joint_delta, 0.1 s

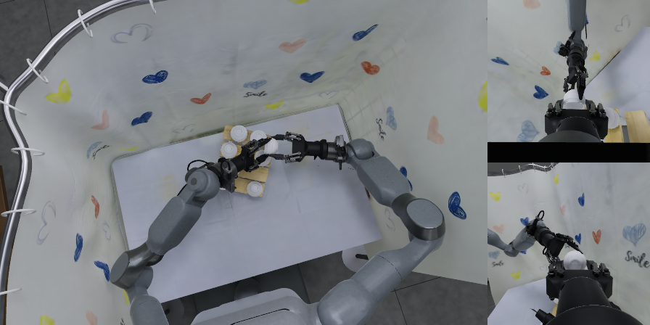R joints 5 23 -75 70 97 30 -69, 520 -216 290, 32 95 0, 94 -32 -14, 61. L joints 16 -73 26 -91 20 4 42, 520 -213 290, 29 -86 -42, -61 17 -77, 61. Camera 245 -47 1587, 19 -5 -98, -27 -96 0

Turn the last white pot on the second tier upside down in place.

R503500493500505503499492 L498502503500498501498491
